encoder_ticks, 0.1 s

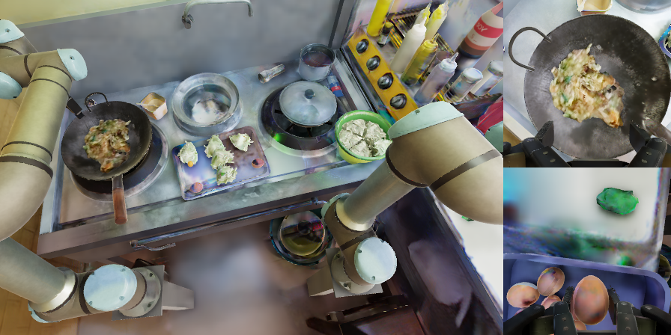R joints 17 -82 106 -116 -90 -85, 281 -827 174, 0 0 -100, -22 97 -1, 41. L joints 94 -76 82 -96 -90 -135, 577 549 291, 0 -1 -100, -64 -77 0, 87. Camera -105 -26 1051, 47 -3 -88, -9 -100 -2
2242,1120,3256,734,1023,1080,41,3122,1178,2980,956,1023,508,87

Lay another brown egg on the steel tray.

2248,1105,3270,732,1023,1087,1,3122,1178,2980,956,1023,508,87
